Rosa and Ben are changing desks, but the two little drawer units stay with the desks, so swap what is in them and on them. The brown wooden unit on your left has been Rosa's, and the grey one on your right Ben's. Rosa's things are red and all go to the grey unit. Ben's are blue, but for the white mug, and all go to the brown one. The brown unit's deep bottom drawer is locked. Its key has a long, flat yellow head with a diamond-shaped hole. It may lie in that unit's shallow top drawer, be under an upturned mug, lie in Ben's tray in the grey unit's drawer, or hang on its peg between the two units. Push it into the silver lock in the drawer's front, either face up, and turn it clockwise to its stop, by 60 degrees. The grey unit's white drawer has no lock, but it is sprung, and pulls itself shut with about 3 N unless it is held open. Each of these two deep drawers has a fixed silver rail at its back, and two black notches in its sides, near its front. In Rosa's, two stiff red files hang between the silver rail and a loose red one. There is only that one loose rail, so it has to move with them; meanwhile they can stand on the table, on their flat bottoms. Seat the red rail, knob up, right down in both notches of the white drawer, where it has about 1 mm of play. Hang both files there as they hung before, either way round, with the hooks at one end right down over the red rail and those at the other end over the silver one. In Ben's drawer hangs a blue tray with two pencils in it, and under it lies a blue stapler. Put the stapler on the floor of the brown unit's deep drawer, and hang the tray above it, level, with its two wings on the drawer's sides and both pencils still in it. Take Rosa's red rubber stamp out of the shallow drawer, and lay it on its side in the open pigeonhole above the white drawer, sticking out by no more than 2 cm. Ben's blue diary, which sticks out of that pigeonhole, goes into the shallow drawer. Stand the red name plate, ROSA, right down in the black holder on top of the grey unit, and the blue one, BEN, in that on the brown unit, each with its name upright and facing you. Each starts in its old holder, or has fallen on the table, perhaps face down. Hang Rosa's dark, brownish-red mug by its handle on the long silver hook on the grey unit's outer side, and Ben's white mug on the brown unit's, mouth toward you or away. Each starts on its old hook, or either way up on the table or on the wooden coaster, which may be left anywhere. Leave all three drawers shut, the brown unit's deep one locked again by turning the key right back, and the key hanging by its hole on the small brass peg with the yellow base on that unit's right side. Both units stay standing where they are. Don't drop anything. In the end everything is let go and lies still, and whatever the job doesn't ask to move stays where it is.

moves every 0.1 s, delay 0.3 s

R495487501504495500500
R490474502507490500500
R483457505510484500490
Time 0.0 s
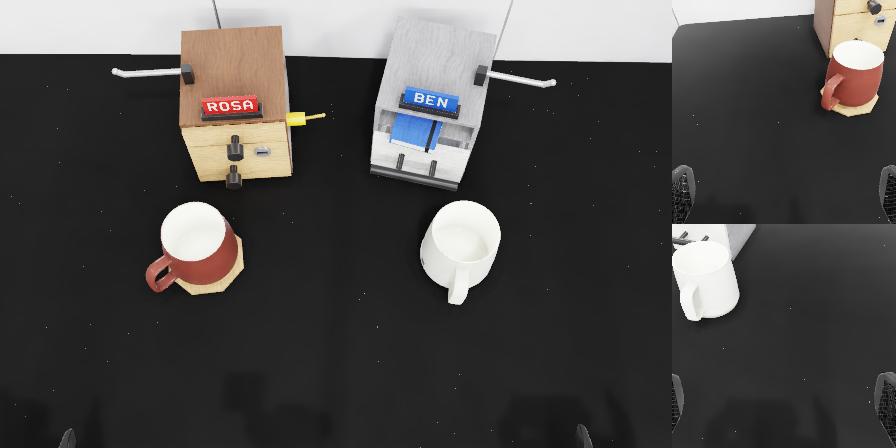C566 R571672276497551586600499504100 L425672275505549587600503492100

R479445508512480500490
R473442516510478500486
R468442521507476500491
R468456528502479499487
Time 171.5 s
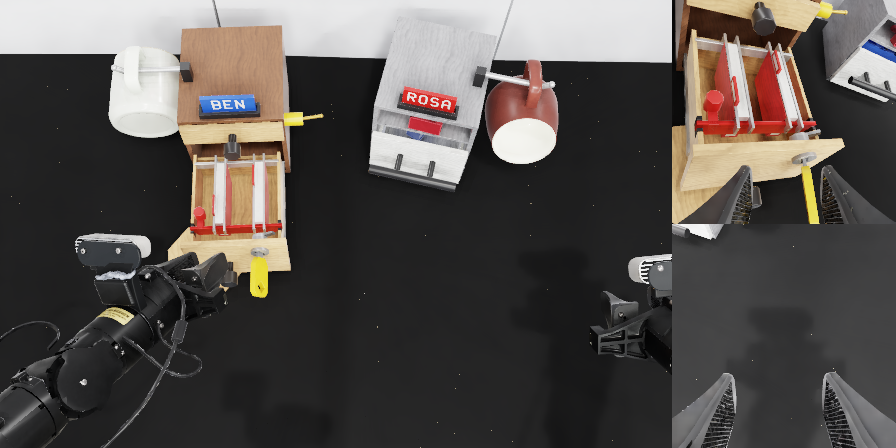C566 R576676310491576564599502512044 L464687325543555572588456481036

L502504530490495515500
L501506537489494519500
L501507534490494518500
L501507524493495514500
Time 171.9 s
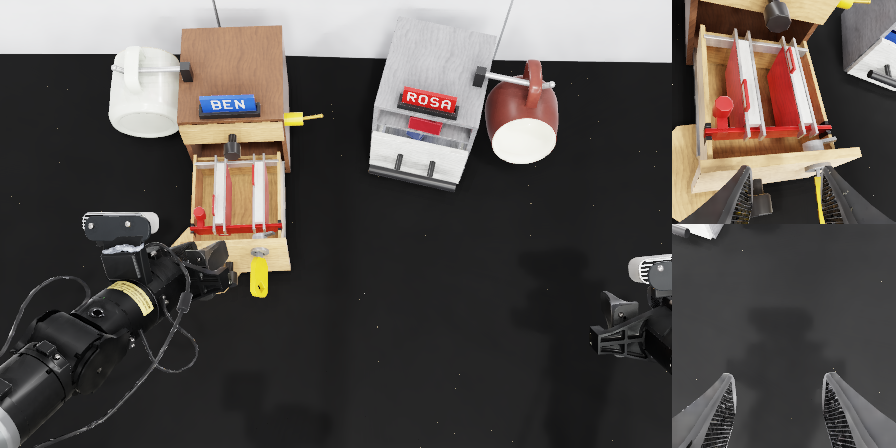C566 R576676310491576564599502512044 L464688329537564567591462486036

L501506520495496512500
L502505517496496511500
L503504516496496510500
L503504514497497508500
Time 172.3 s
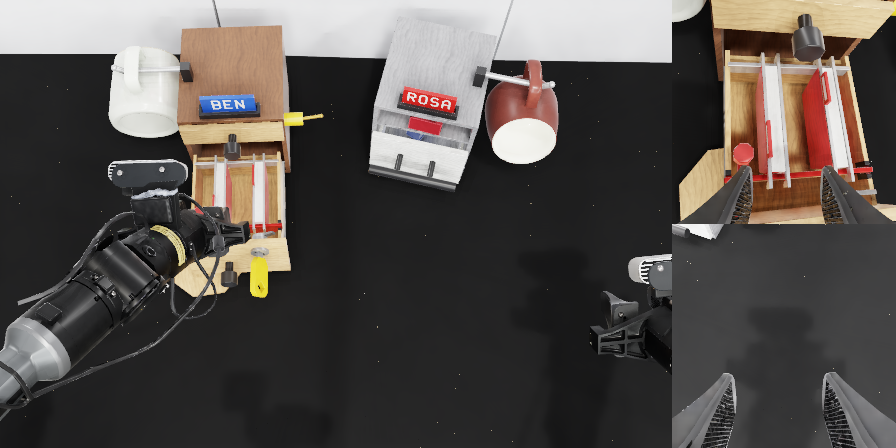C566 R576676310491576564599502512044 L463691339520576562598479496036

L502503511498498507500
L502502510499498506500
L503502510499498506500
L504501510500497506500
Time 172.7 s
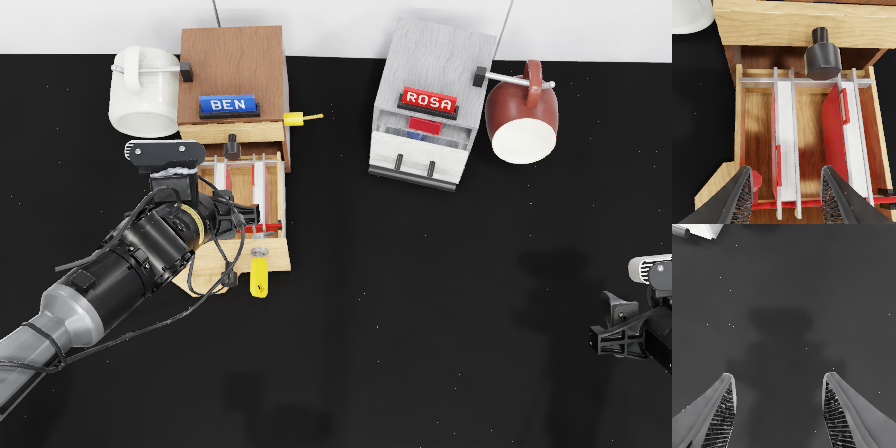C566 R576676310491576564599502512044 L462692344509580559599489500036

L504502510500497506500
L503501507500498504500
L503500504
L504499502
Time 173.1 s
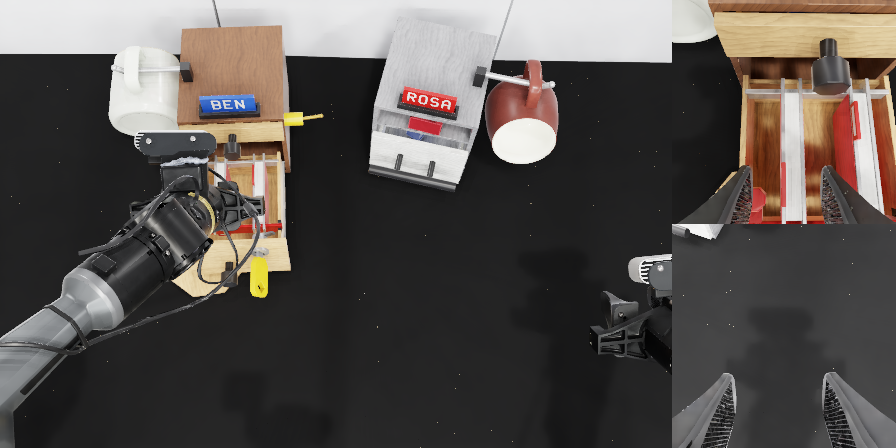C566 R576676310491576564599502512044 L462693347501581558600496503036

L504499502
L504499502
L504500502
L504500501
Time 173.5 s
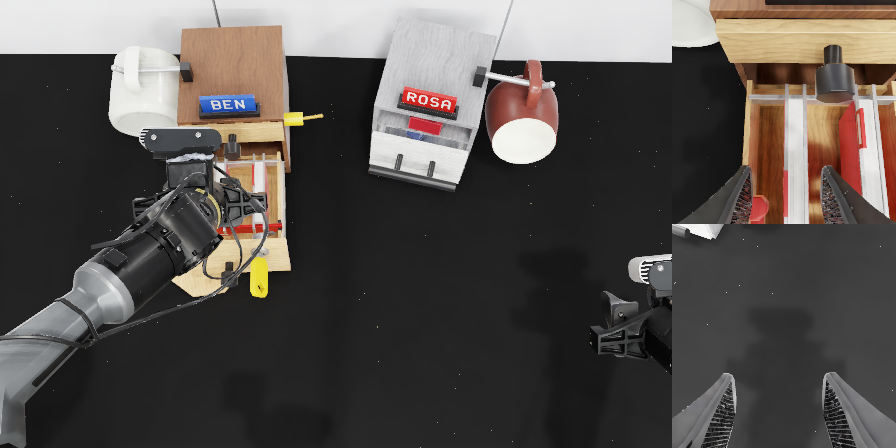C566 R576676310491576564599502512044 L462694348498582558600499505036

L502500500
hold
hold
hold
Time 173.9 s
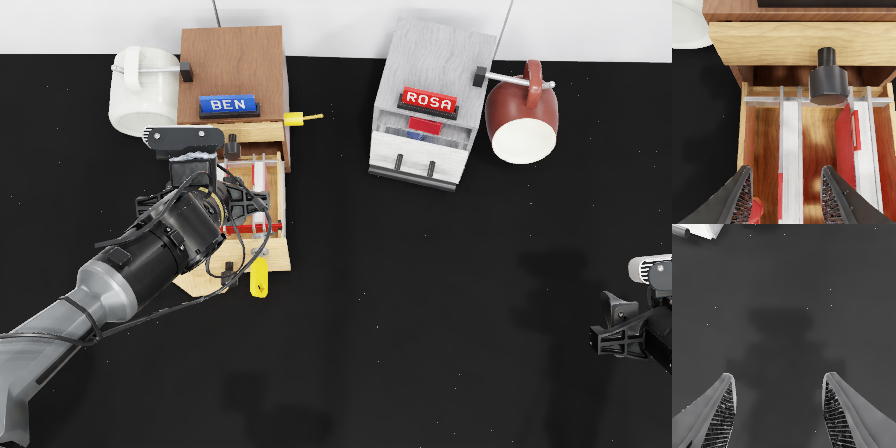C566 R576676310491576564599502512044 L463694348498582558600499504036

L500506505
L500512510
L500511510
L501510510
L500508510
L500508510
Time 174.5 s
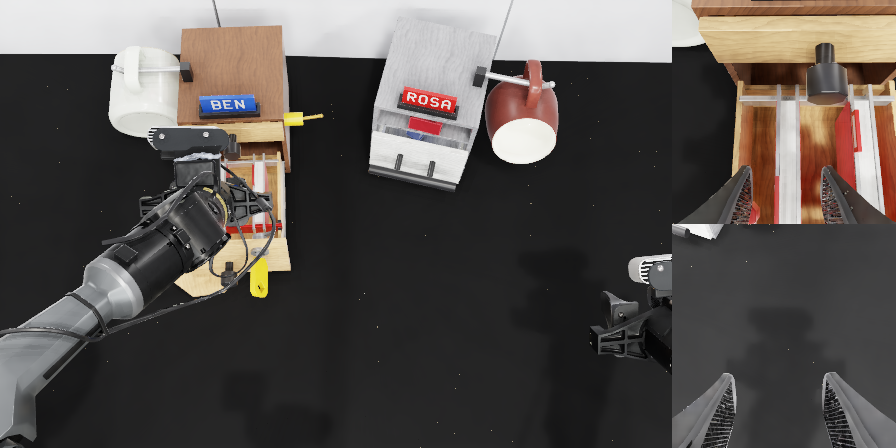C566 R576676310491576564599502512044 L463696349498582557600500504036

L500505508
L500504507
L500504508
L500506508
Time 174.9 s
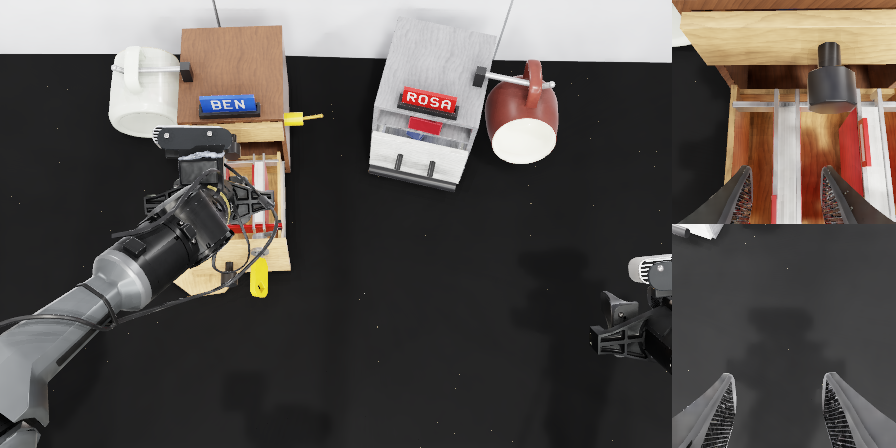C566 R576676310491576564599502512044 L463699351497582557600500504036

L500505507
L500504506
L500503506
L500501505
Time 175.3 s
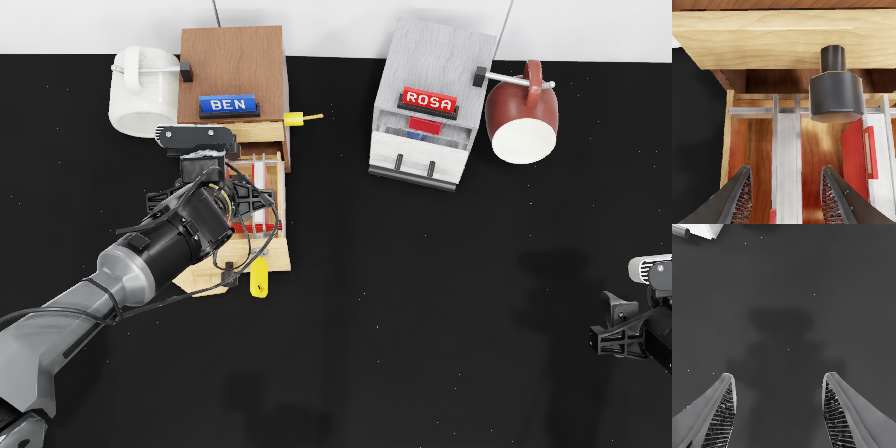C566 R576676310491576564599502512044 L463701353498582557600500504036

L500500504
L500500503
L500500503
L500499503
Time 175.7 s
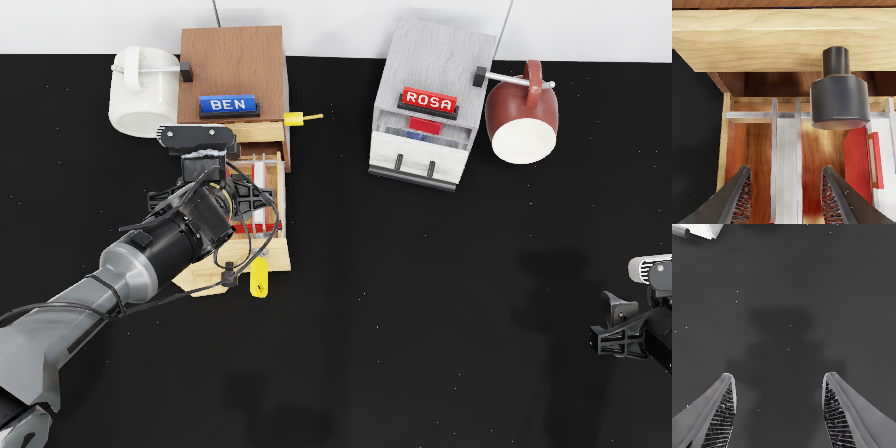C566 R576676310491576564599502512044 L463703354498582557600500504036

L500499502
L500500501501501499464
L500500501501501500464
L500500500500501500479
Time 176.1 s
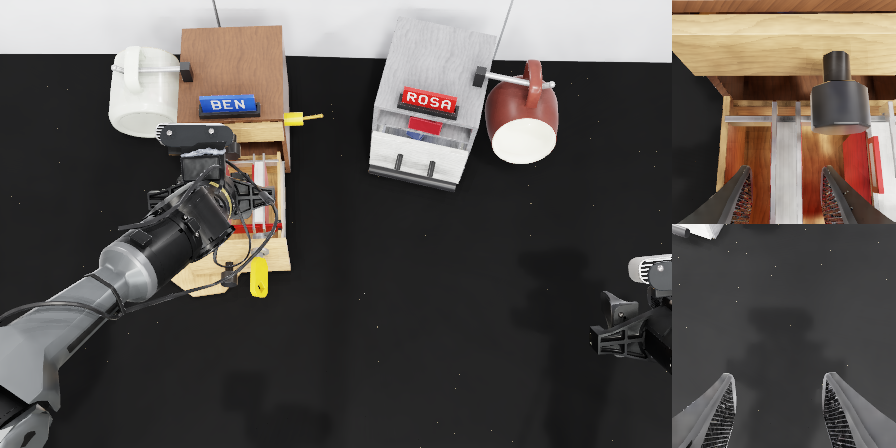C566 R576676310491576564599502512044 L463702354498582558600500504036

L499501498499500500486
L499501498499500500486
L499501498499500500486
L499501498
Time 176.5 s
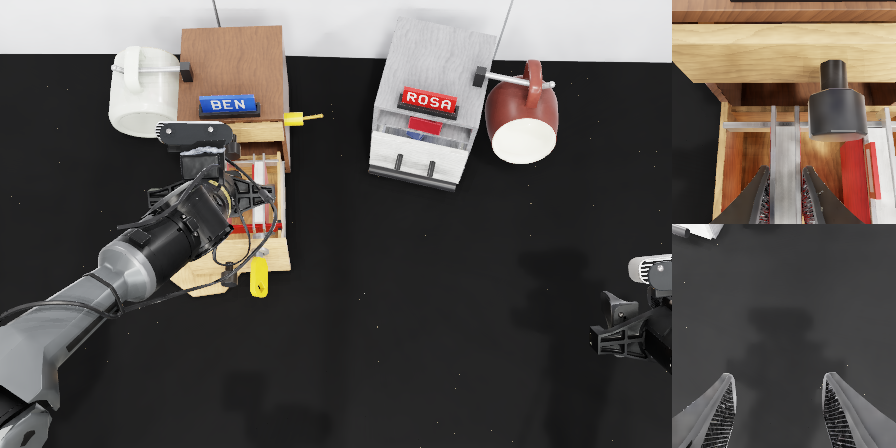C566 R576676310491576564599502512044 L463702355499581558600499503016

hold
hold
hold
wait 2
L499490499
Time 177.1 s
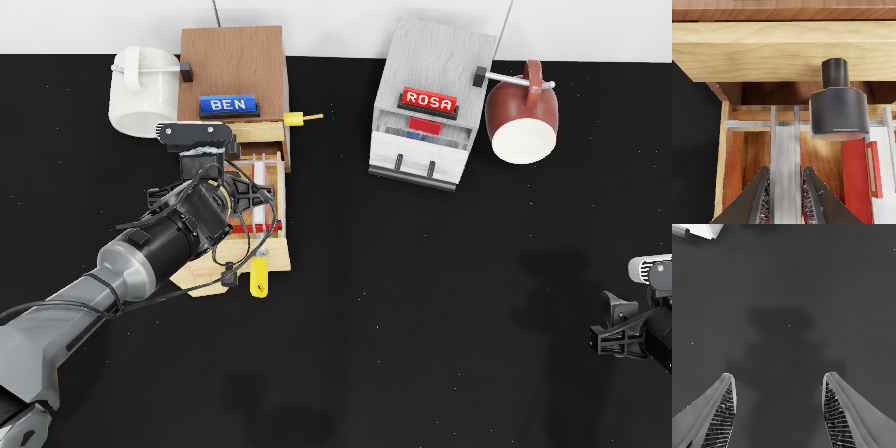C566 R576676310491576564599502512044 L463702355499581558600499503016

L498480499
L499470499
L501463500
L502462499
L502463496
L504459489502502500490
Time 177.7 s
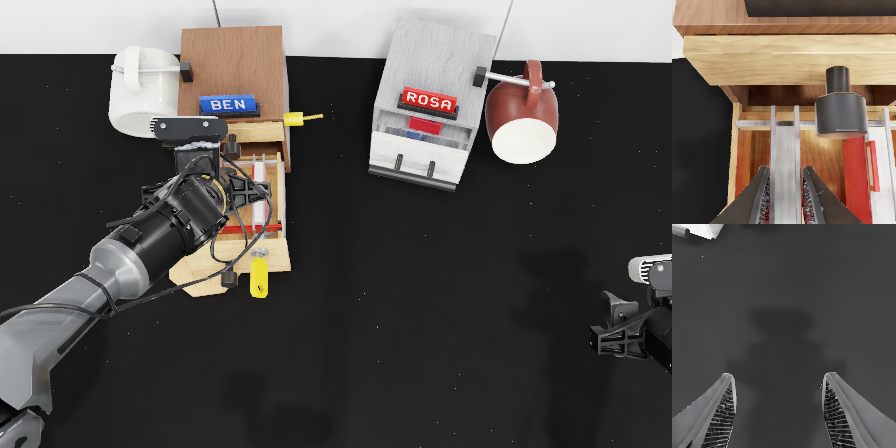C566 R576676310491576564599502512044 L462698354499582557600499504016

L507455482502503500490
L514463474502505500490
L519473467501506499490
L523482464501507499490
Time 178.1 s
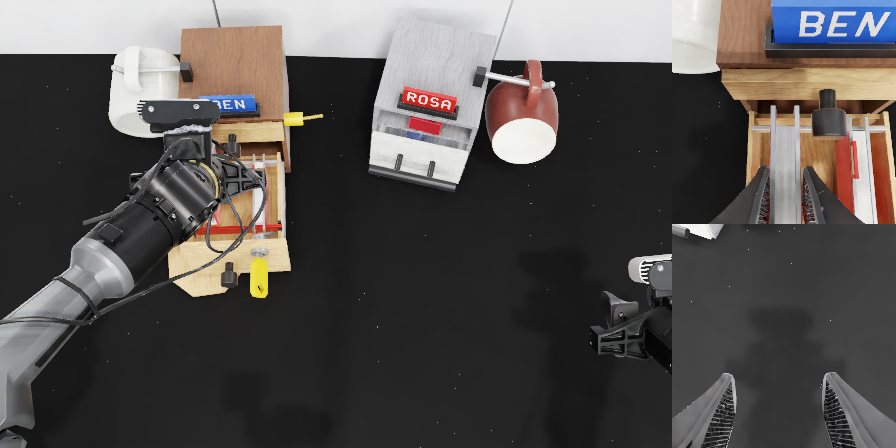C566 R576676310491576564599502512044 L462687352498582557600500504016

L523491462500506500490
L523495461500506500490
L522497461501505500490
L514496475502503500490
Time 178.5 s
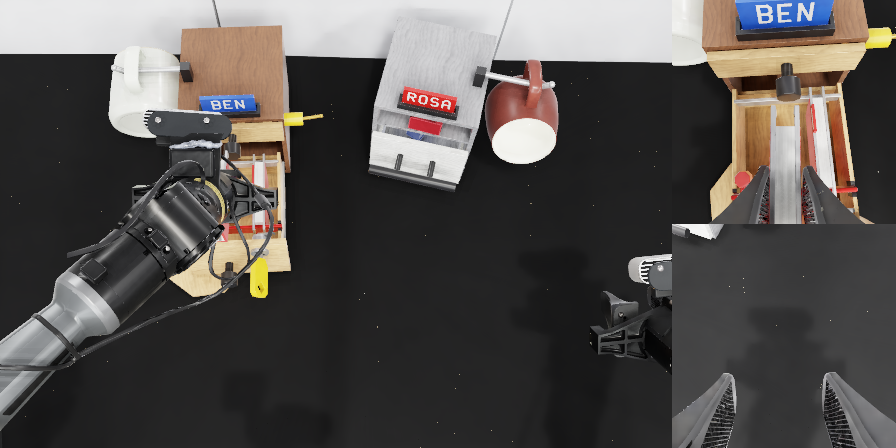C566 R576676310491576564599502512044 L468678341503582557600499496016

L514500476502504501490
L516503473502505501490
L520507467502506501490
L514504477502504500490
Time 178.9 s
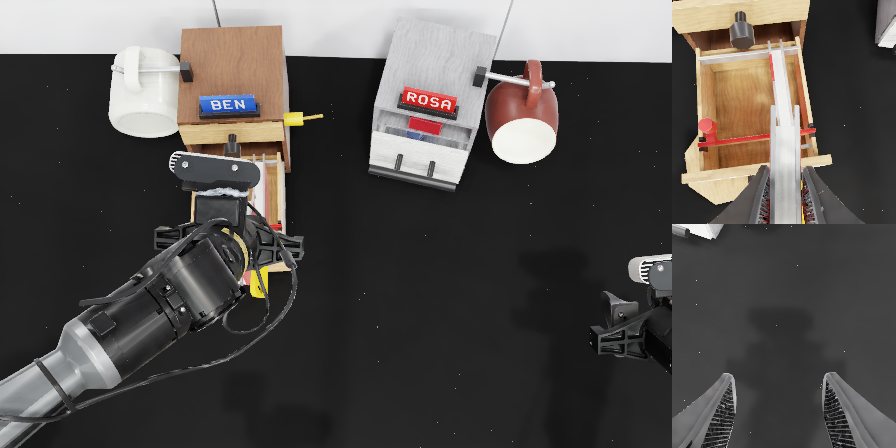C566 R576676310491576564599502512044 L475679330507582556600498491016

L512511481502504500490
L513518482502506500490
L517526479502508499490
L515517486503506499490
